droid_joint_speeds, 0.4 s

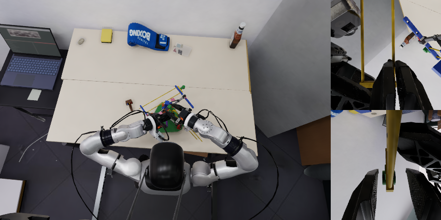R joints -150 -87 101 -29 -48 -28 2, 253 2 349, 54 78 -32, -83 56 -2, 32. L joints -97 88 -58 -45 9 -4 -27, 241 -7 310, 52 -79 -31, 39 55 -74, 3. Camera -13 14 1079, 33 1 -94, 6 -100 1

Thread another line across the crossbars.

[-0.01, 0.01, 0.00, 0.02, 0.02, -0.01, 0.03, 1.00, 0.02, 0.02, -0.01, -0.01, 0.02, -0.01, 0.03, 1.00]
